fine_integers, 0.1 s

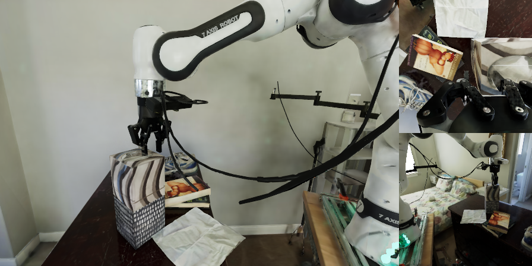R 653 119 259, 1 -1 -100, 33 94 -1, 50. Camera 327 574 477, 34 -90 -27, -93 -36 5
65318,11876,25868,5230,30855,-185,4971

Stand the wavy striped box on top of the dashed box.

63276,11854,32252,5215,31009,-74,7004
